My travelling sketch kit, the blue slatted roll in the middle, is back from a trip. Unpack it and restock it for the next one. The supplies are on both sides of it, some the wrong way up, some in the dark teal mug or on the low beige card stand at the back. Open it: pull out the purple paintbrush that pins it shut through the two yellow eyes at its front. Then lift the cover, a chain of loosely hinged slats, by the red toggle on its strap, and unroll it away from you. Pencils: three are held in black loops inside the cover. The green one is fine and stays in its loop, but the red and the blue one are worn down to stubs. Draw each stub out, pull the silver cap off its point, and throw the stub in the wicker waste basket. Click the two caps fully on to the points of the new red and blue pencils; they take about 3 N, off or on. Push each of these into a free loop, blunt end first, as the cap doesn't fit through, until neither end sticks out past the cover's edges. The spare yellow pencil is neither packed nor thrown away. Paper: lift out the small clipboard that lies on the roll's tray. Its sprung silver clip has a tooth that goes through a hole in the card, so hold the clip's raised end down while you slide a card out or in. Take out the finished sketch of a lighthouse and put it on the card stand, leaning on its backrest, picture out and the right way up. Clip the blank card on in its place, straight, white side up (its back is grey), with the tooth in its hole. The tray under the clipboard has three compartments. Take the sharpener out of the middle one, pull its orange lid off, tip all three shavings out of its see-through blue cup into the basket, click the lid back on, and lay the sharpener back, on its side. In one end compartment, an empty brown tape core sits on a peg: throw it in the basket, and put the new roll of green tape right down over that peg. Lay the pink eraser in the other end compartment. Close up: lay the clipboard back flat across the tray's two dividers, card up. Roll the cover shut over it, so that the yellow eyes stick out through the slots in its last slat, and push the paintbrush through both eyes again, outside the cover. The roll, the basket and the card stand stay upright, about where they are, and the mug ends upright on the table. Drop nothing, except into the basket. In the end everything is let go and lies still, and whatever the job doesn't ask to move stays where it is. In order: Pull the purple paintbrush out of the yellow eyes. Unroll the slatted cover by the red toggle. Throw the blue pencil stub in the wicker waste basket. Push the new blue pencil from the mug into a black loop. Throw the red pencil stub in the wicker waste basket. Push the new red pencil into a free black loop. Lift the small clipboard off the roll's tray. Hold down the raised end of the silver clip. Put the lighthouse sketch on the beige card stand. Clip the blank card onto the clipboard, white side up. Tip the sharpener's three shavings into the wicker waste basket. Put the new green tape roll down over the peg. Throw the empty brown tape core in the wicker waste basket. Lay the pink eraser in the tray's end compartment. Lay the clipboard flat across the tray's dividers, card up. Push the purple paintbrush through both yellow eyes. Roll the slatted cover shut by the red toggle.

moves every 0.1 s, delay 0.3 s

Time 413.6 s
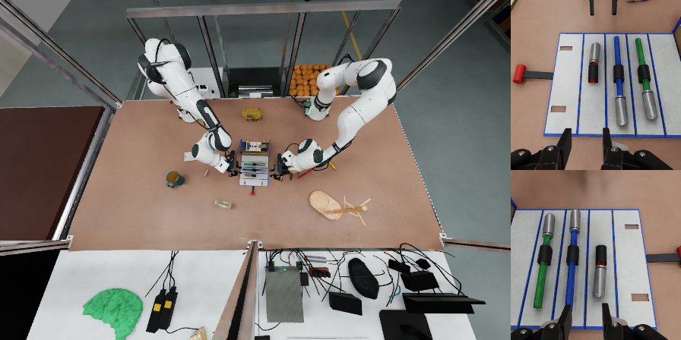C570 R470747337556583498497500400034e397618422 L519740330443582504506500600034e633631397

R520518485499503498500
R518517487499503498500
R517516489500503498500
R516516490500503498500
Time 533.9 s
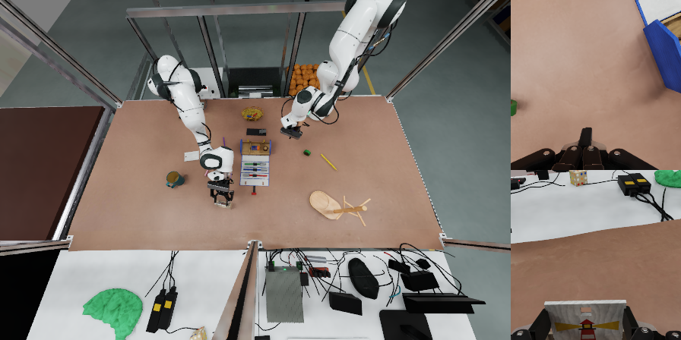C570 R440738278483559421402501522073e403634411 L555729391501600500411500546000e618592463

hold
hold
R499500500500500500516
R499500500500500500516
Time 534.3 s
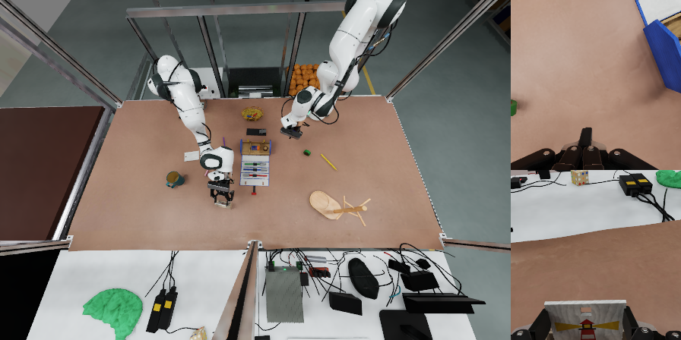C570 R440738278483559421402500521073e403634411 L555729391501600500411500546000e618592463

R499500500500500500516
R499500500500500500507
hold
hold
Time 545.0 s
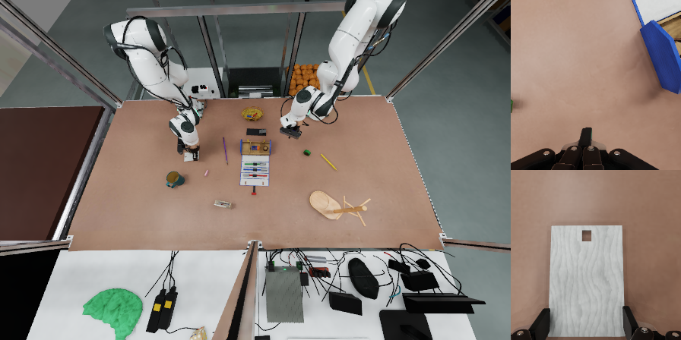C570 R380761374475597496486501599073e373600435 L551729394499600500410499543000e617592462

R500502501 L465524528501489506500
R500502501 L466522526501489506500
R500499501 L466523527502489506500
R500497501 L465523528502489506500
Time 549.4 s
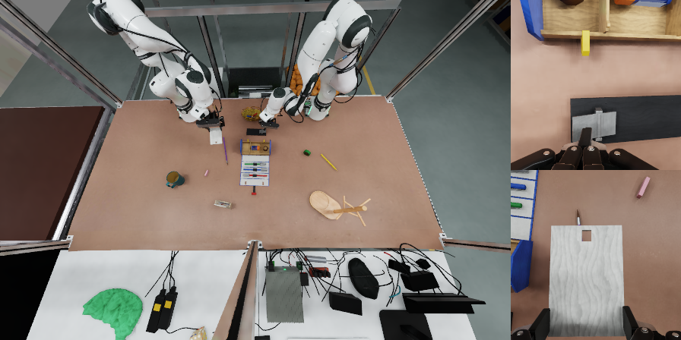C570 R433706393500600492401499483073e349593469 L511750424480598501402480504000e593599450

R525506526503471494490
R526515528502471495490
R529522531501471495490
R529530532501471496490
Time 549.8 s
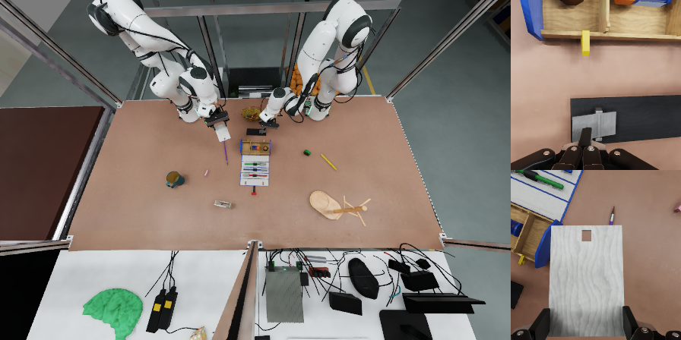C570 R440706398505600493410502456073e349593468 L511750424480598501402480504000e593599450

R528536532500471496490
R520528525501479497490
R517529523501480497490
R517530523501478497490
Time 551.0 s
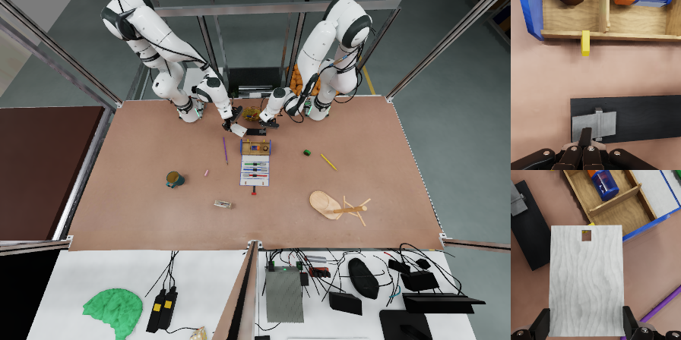C570 R457732415515599495455502411073e367593460 L511750424480598501402480504000e593599450

R515532521498479497490
R513526518499482497490
R514527517498481498490
R516526516498482498490
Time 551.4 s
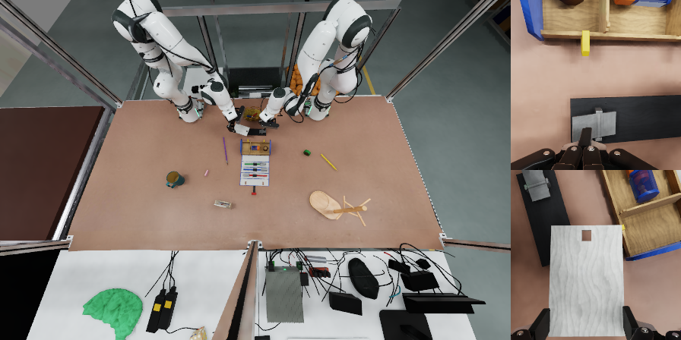C570 R461741420518598497473503404073e376595459 L511750424480598501402480504000e593599450

R516518513498485498490
R520516508499490498490
R521514503499494499490
R521512499499496499490
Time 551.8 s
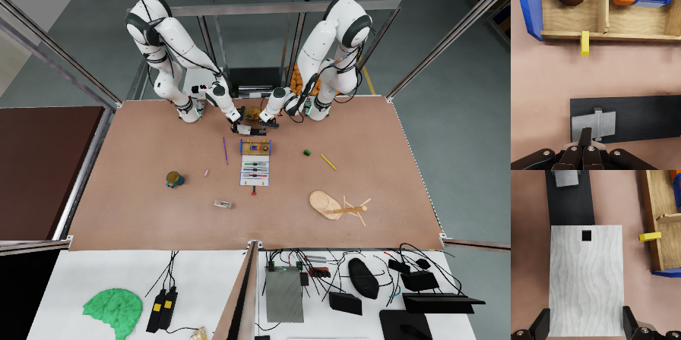C570 R463749425520598499489501401073e386597459 L511750424479598501402479504000e593599450

R518510498500497499490
R516508498500497498490
R515506499500497498490
R514504500
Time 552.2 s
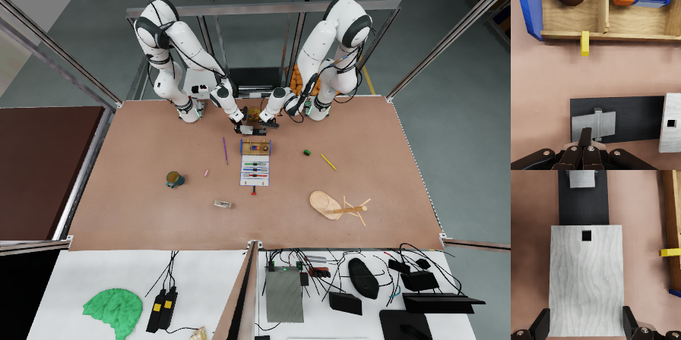C570 R467754426520598499493500400073e393600458 L511750424479598501402479504000e593599450

R514503501
R513503501
R513503501
R511502500
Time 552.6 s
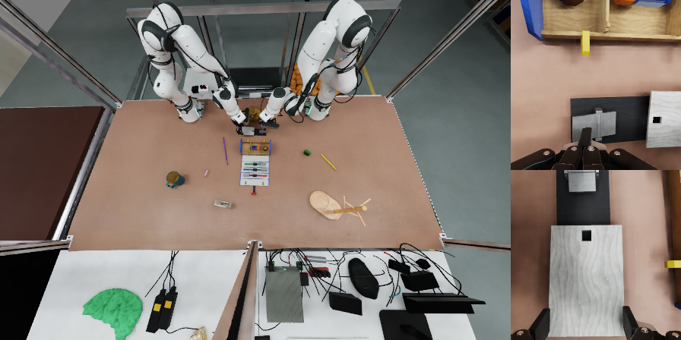C570 R469757426520598499494500400073e397602457 L511750424480598501402480504000e593599450

R509500499
R507498499
R506496499
R506496500
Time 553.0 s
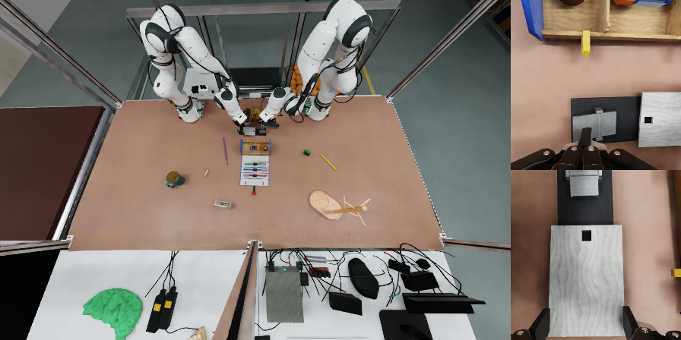C570 R471758426520598499494500400073e399603457 L512750424480598501402480504000e593599450

R505496500
R503497501
R501498501
hold
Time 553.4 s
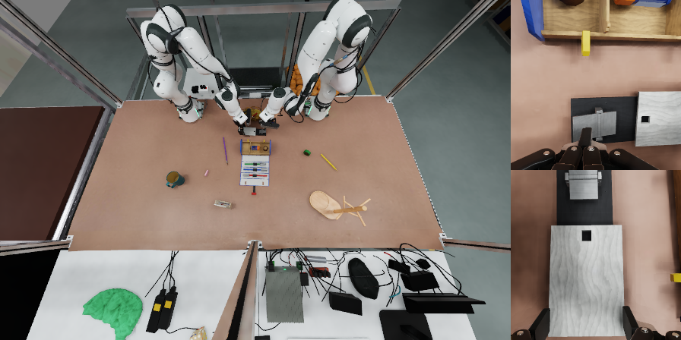C570 R472758426521598499495500400073e399604457 L512750424480598501402480504000e593599450

hold
hold
R502501500 L499504500
R506503500 L499507500
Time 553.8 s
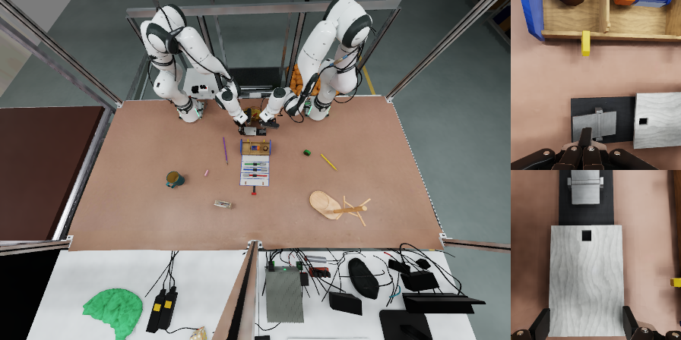C570 R473758426521598499496500400073e399604457 L512750424480598501402480504000e593599450

R508504500 L498510499
R510506500 L497512499
R507507500 L497514499
R505507500 L496516499
R503506500 L496518498
R502505500 L496519498
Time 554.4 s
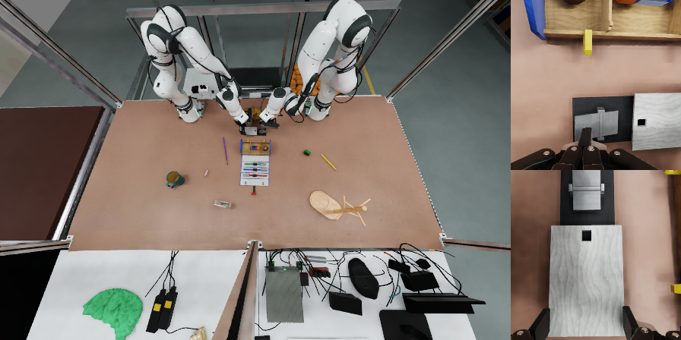C570 R475758426522598499496500400073e400604457 L512750424480598502402480504000e593599450

R501504500 L496520498
R501504500 L495520498
R501503500 L495520498
R501503500 L495519498
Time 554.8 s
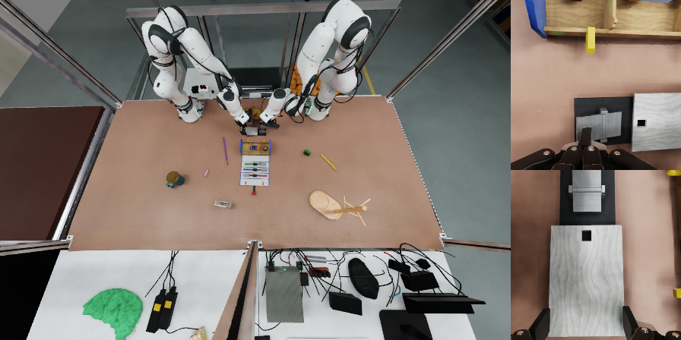C570 R475758426522598499496500400073e401605457 L513752425480598502402480504000e591600449

L495516498
L495514498
L495513498
L495513498
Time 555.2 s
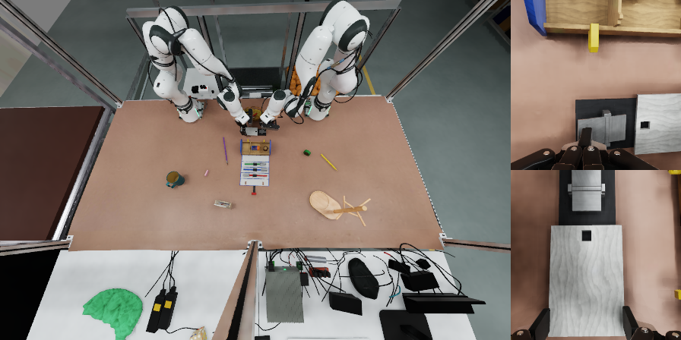C570 R476759426521598499496500400073e402605456 L513755425480598502402480504000e590601448

L495513498
L495512498
L495510498
L495506499
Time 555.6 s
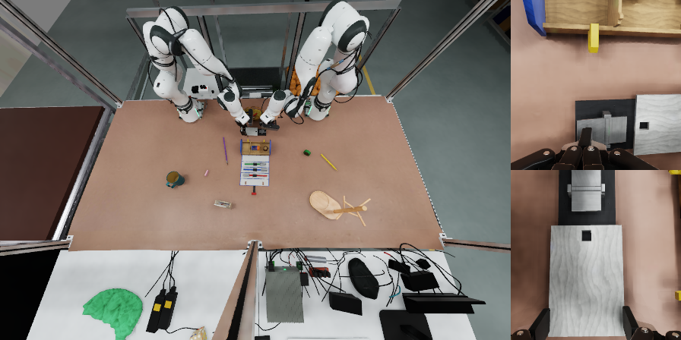C570 R476759426521598499496500400073e402605456 L513756425479598501402479504000e589601447

L496502499
L497502499
L498502499
L498502500
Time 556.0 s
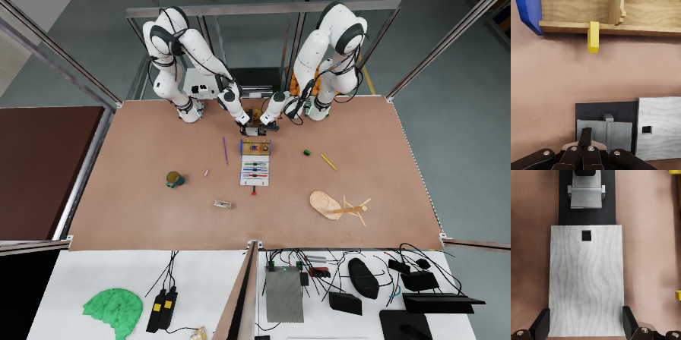C570 R476759426521598499496500400073e402605456 L512758424479598501402479504000e587603446

L498502500
L499502500
L499502500
L499502500
L499502500
L500502500
L500502500
L500502500
L500502500
R503500499 L500502500
R507501499500500499490 L500502500
R509501498 L500502500
R511502498 L500502500
R512502497 L500502500
R512502497 L500502500
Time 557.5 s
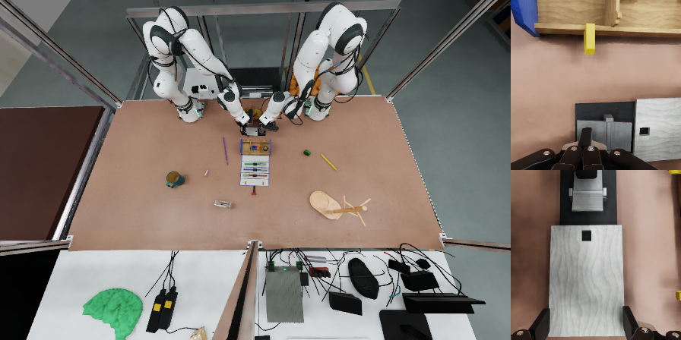C570 R476759426522598499496500400073e402605456 L511758424479598501402479505000e587603446

R512502497 L500502500
R511502498 L500502500
R511501499 L500502500
R511501499 L500502500
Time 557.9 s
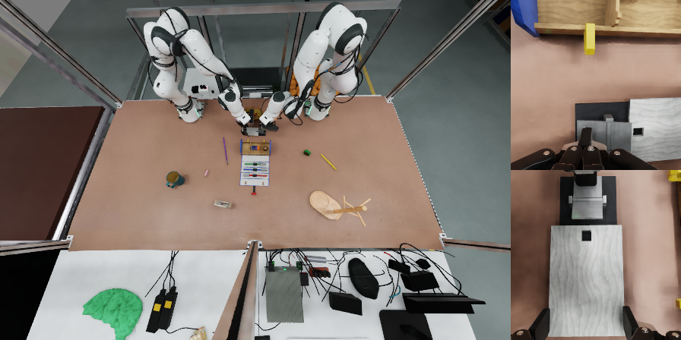C570 R478759426522597499495500400073e403606456 L511758424479598501402479505000e587603446

R511501500500500499490 L500502500
R511501500 L500502500
R509502500 L500502500
R507501499 L500502500
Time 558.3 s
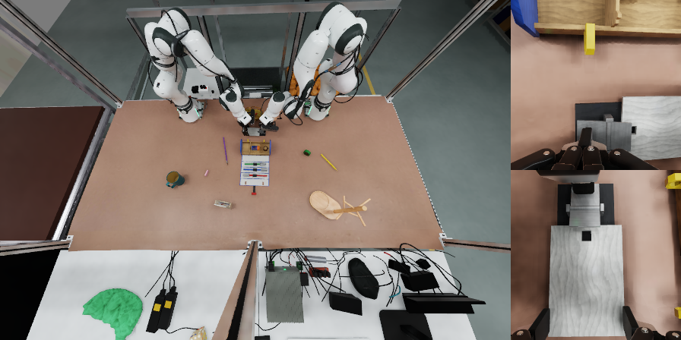C570 R480760425523597499495500400073e404607456 L511758424479598501402479505000e587603446

R506501499 L500502500
R505501499 L500502500
R505501499 L500502500
R504501499 L500502500
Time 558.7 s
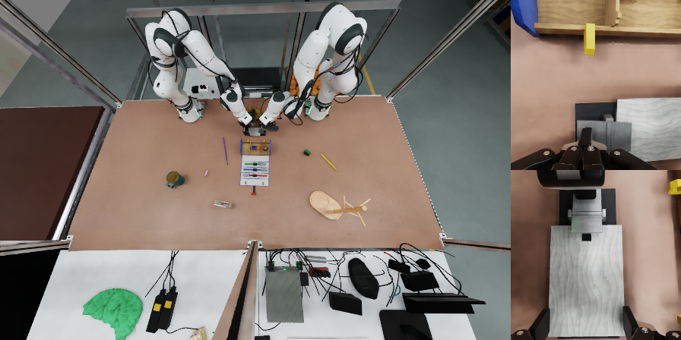C570 R481760426523597499495500400073e404607456 L511758424479598501402479505000e587603446

R504501499 L500502500
R503501499 L500502500
L500502500
L500502500
L500502500
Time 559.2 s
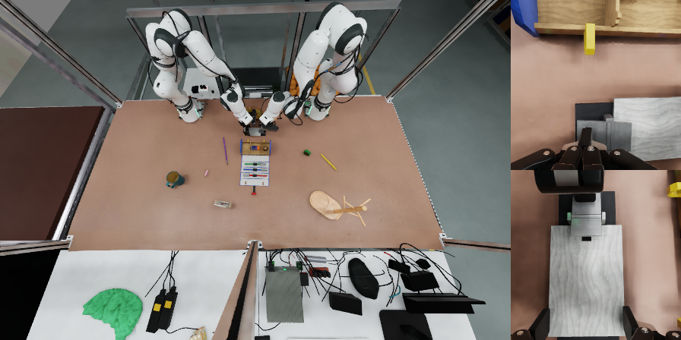C570 R482760425524597499495500400073e405607456 L511758424479598501402479505000e587603446

L500502500
L500502500
L502498501
L504494502
L504490502
L504486502
R499500500500499500516 L502481501
R499500500500499500516 L500476501
R499500500500499500516 L503463499500502500500
R499500500500499500508 L506451497500504500500
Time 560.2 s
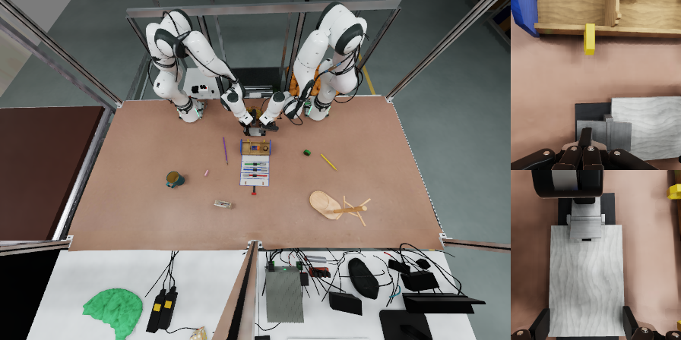C570 R483760425524597499495500400073e405608456 L511757424479598501402479505000e587602446

L509451497500504500500
L517450492501511500500
L524451488502517500500
L529452485503522501500
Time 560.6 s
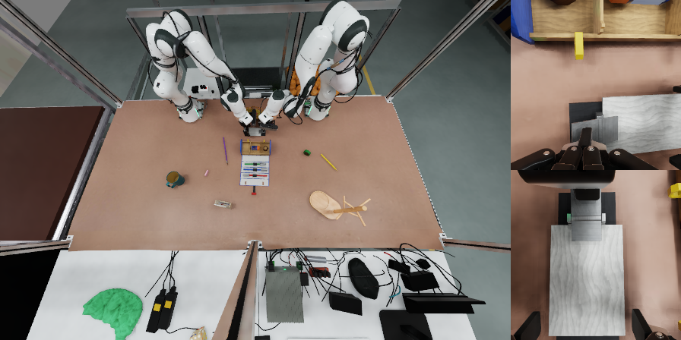C570 R483760425524597499495501400089e405608455 L510752423479598501403479508000e591601448

L531452482503524501500
R500483500 L528453482502525502500
R500468499 L525454482502525502500
R500454496500500498489 L518459486503523502500
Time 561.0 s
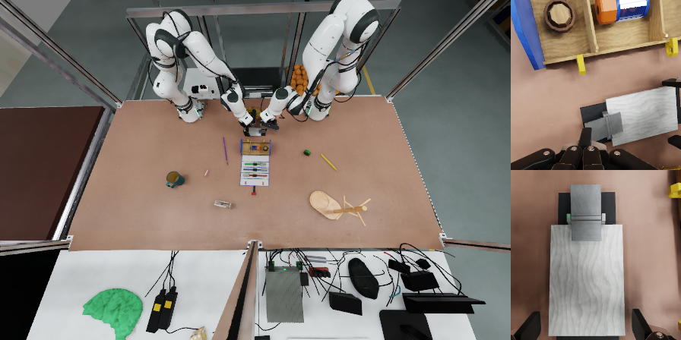C570 R482760425524597499495501400089e405607455 L516741416481598507406480529000e601596453

R499442496501502495489 L512464489503520502500
R497437497502502493490 L507468491503518502500
R492450502503502494500 L505474496503512502500
R485457495503501496491 L501475493502510505514
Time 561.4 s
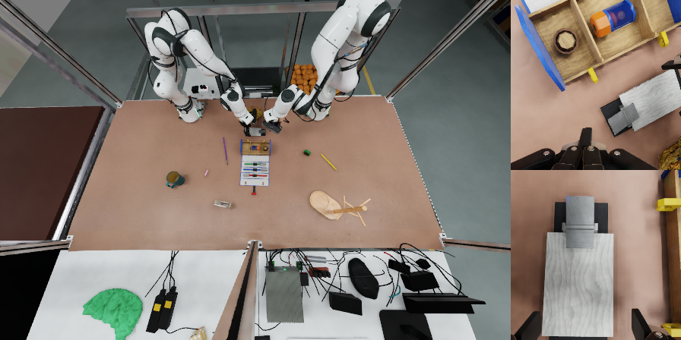C570 R485753422526597497497498400077e401605456 L522732409483598513417479551000e607594456

R481462486502500496491 L499475489500509508510
R480462477502500496491 L496473486500509511509
R482469482502500497500 L497476491501507509500
R483468482503500496490 L491476489501506511508
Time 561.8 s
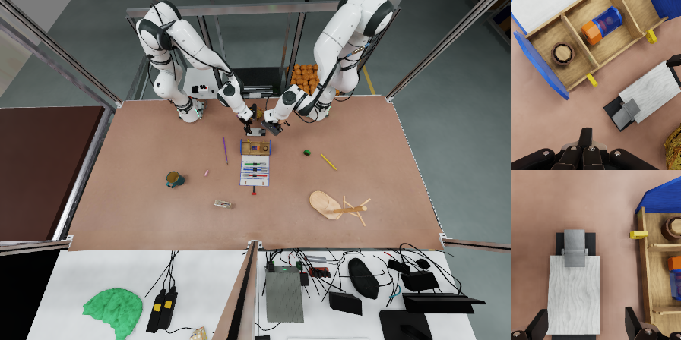C570 R487741418532595497496498400069e393600457 L522728405482597515425477562013e608594455

R485467482503500495490 L484477488500506514508
R485464478503500494491 L478477484500506516508
R487469484503500495500 L482481487500504513500
R491480480503499494485 L477484483499505514509
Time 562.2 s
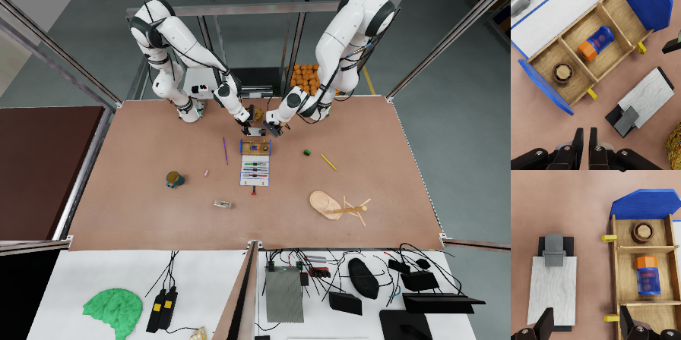C570 R484733408535594496495498400058e387598456 L519725399474595516433471568018e608594454

R496492476503499493485 L471485479499506516509
R499501470503499493486 L466485476499506517508
R503515469503499494500 L469487474499506518508
R508528470503500495500 L472488474499506518508
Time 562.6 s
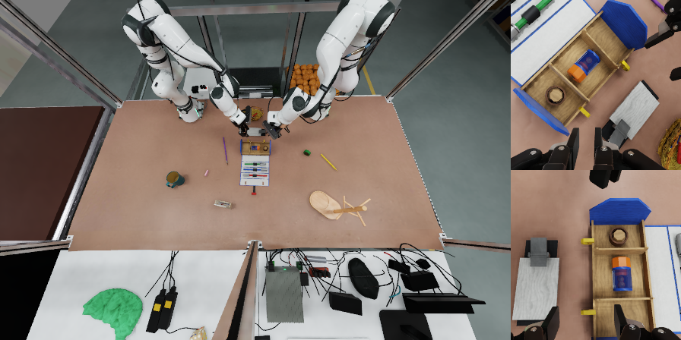C570 R481728400540592496495497400044e383597455 L514721394463591516442464573027e607595452

R513538472502500495500 L475488475499507518508
R514534481502500496500 L481488482499505514500
R514523489 L487488484496508512508
R512510495 L491487485493511512508
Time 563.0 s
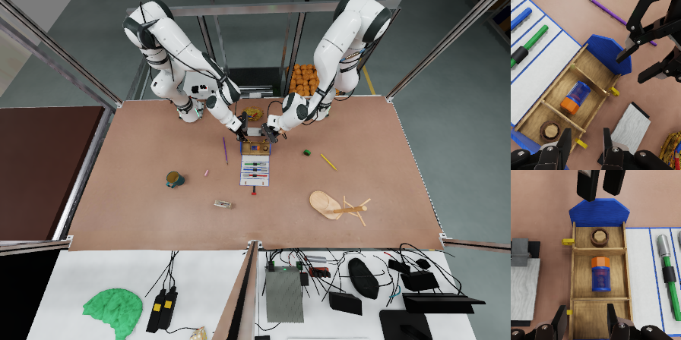C570 R480732390545589497496499400044e387599451 L507721385450585517454458578035e604597447

R510500500 L499488485488515510515
R508495502 L506490485485516508508
R506495502 L514492486483516507509
R505496502 L519494488481516506500
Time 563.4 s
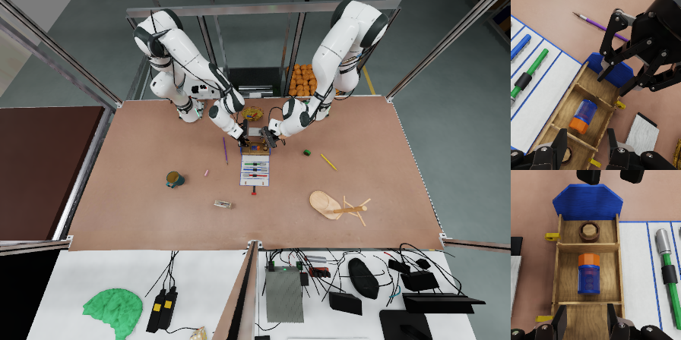C570 R481739387545589498496499400044e393603447 L506722379446582516466461586043e602598443

R503496502 L523497491482515506500
R502497502 L525497495484514505500
R501498502 L523495499487511504500
R500498502 L515491502491507504500
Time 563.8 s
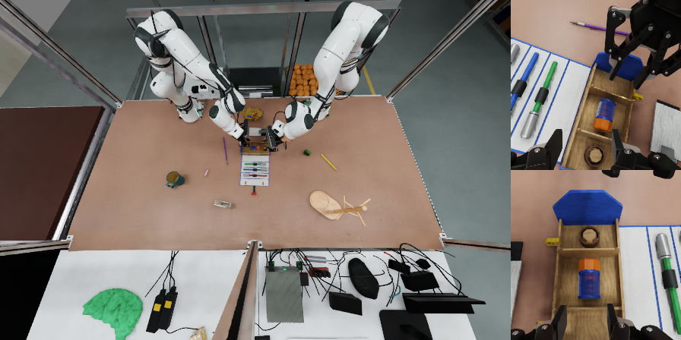C570 R483738387547588498496500400044e394603447 L511724373445583510484478596052e602598442

R500499502 L512488504493505504500
R500499502 L510486505493504505500
R500499502 L510486505493504505500
R500499502 L511486505494504504500
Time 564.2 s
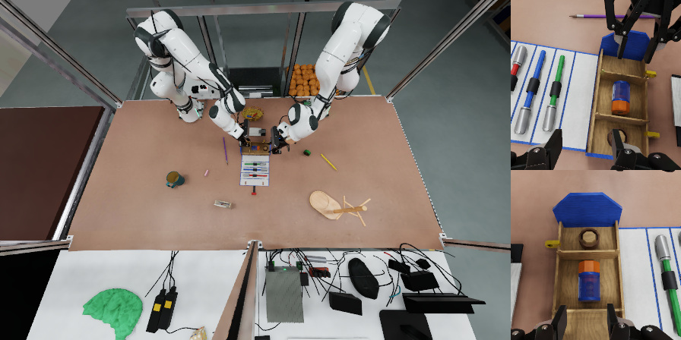C570 R483738387547588498496500400044e394603447 L517727370446584507495488599052e603598442

R500499502 L511485505494504504500
R500499502 L511484505494503504500
R500499502 L510484505494503505500
L508483507496501505500
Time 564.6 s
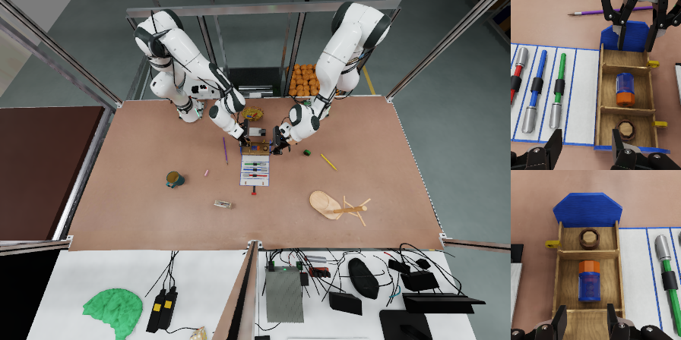C570 R483738387547588498496500400044e394603447 L520728369446584505502495600052e603598441

L505482509498500504500
L503481509499499504500
L502480509499499504500
L502481509499499504500
